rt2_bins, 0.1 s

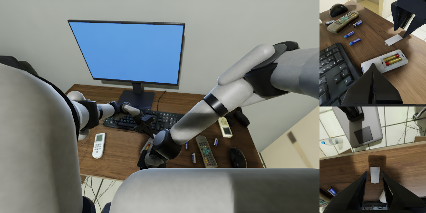R 251 89 27, 0 0 -100, 29 96 0, 39. L 403 101 32, -56 -56 -61, -68 73 -5, 0. Base. Camera 63 61 597, 70 1 -72, 0 -100 -1

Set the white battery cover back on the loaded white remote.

0 128 129 127 128 128 128 142 128 128 128 128 128 128 255 128 128 128
